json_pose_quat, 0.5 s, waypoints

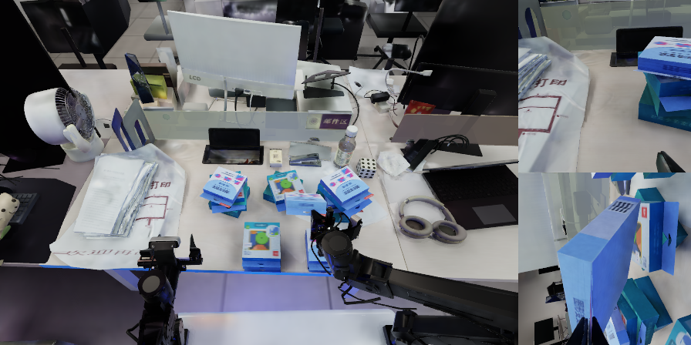R 282 -86 202, 94 19 -27, -29 4 -96, 2. L 244 313 142, 99 5 -15, 4 -100 -7, 88. Camera -99 62 858, 63 1 -77, -1 -100 -2
{"right": {"position": [0.282, -0.086, 0.202], "rotation": [0.485, -0.593, 0.534, -0.358], "gripper": 0.002}, "left": {"position": [0.244, 0.313, 0.142], "rotation": [0.040, -0.759, 0.010, -0.649], "gripper": 0.088}}

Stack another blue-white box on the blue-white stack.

{"right": {"position": [0.225, -0.139, 0.179], "rotation": [0.477, -0.606, 0.535, -0.346], "gripper": 0.000}}
